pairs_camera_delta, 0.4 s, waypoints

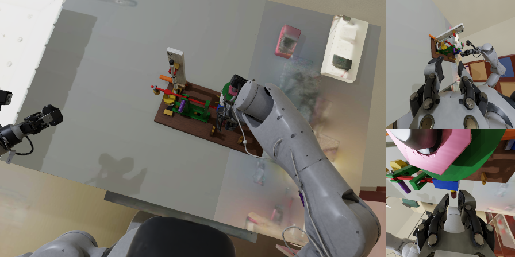R 105 -28 871, -24 14 96, 90 40 17, 20. L -395 -43 754, 80 -48 35, 44 7 -90, 32. Camera 1031, 0 -21 -98

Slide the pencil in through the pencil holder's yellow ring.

R: position x=-2 y=+5 z=+1 rotation rx=-0.1 ry=+0.0 rz=-0.1 grip=+1 | L: position x=+0 y=+0 z=+0 grip=+1
